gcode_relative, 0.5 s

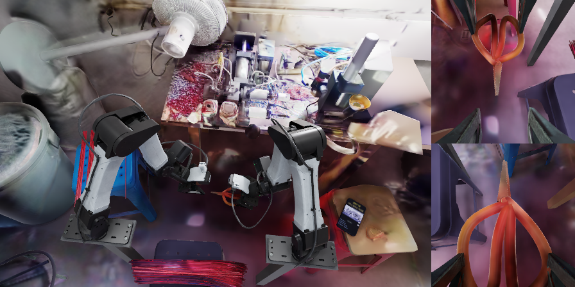R 219 -118 -133, 4 60 -80, 100 -7 0, 71. L 220 18 -87, -5 -70 -72, -100 6 1, 42. Camera -192 -46 838, 55 3 -83, 10 -99 3

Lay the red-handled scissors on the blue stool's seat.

T1 G91 G1 X-0.8 Y1.5 Z0.1 A0.4 B-0.1 C0.3 S30.7
T2 G91 G1 X0.0 Y0.0 Z0.0 A0.0 B0.0 C0.0 S42.4
